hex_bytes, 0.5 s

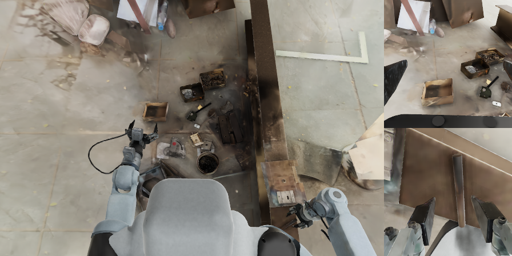R 406 1268 168, -19 98 -8, 44 1 -90, 43. L -223 1143 584, 15 25 96, 99 0 -16, 101. Camera 1315, -1 90 43, 100 1 0

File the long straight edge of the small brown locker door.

80B80981380080080093C800800800800800800000
